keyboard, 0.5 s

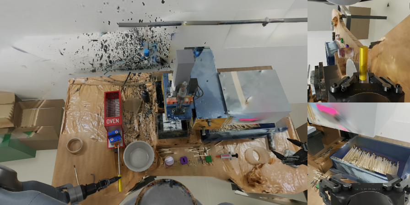R 580 920 275, -45 57 69, 85 3 53, 103. L -174 1121 156, 84 38 39, -38 92 -8, 18. Camera 1187, 0 88 47, 100 -1 0

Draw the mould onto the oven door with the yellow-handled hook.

L> a3 r44 x18
